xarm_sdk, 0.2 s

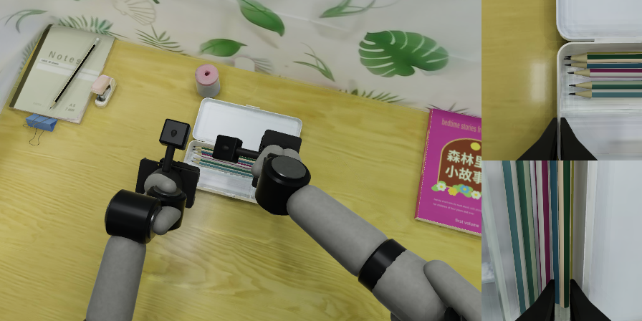R 501 -35 20, 26 9 -96, 96 -6 26, 10. L 457 130 26, 58 -3 -82, -7 -100 -1, 2. Camera 209 -34 804, 35 7 -94, 20 -98 0
right.set_servo_cartesian([501.3, -35.1, 20.2, 165.1, -5.7, 88.0])
right.set_gripper_position(99)
left.set_servo_cartesian([457.1, 130.4, 26.0, -179.6, -35.3, -4.0])
left.set_gripper_position(20)

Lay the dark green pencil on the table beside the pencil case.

right.set_servo_cartesian([502.9, -36.3, 19.0, 165.0, -5.7, 88.0])
right.set_gripper_position(103)
left.set_servo_cartesian([456.9, 130.3, 25.9, -179.6, -35.3, -4.0])
left.set_gripper_position(0)
